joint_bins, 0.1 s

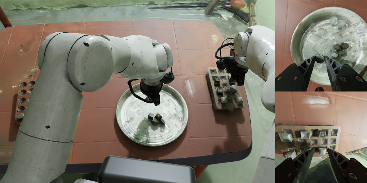R joints -161 73 105 -50 58 -6 47, 594 -299 84, 19 -5 -98, 97 18 18, 39. L joints 153 98 -114 -74 -116 40 -26, 455 22 63, 0 0 -100, -91 -42 0, 25. Camera 5 2 856, 51 7 -85, 14 -99 0

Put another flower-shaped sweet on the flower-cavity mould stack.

136 133 132 108 136 146 124 123 118 116 134 112 135 122 126 0
